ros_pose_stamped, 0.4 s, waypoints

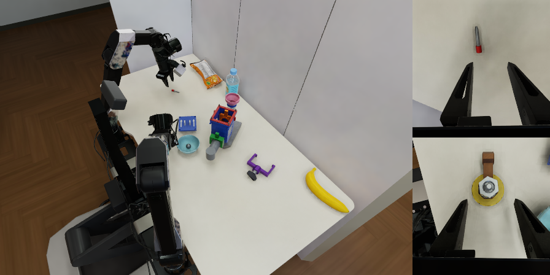R 166 65 39, 16 62 -77, 97 -24 1, 61. L 348 365 81, 15 0 -99, -84 -53 -13, 44. Camera -15 -563 831, 34 54 -77, 85 -53 0
right_pose: {position: {x: 0.1658, y: 0.0648, z: 0.0389}, orientation: {x: -0.741, y: -0.580, z: -0.268, w: 0.205}}
right_gripper: {position: 0.0612}
left_pose: {position: {x: 0.3483, y: 0.3646, z: 0.0809}, orientation: {x: -0.872, y: 0.483, z: -0.066, w: 0.040}}
left_gripper: {position: 0.0441}

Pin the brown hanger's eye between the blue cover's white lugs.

right_pose: {position: {x: 0.1659, y: 0.0648, z: 0.0389}, orientation: {x: -0.741, y: -0.580, z: -0.268, w: 0.205}}
right_gripper: {position: 0.0623}
left_pose: {position: {x: 0.3569, y: 0.3832, z: 0.0621}, orientation: {x: -0.889, y: 0.454, z: -0.062, w: 0.018}}
left_gripper: {position: 0.0437}
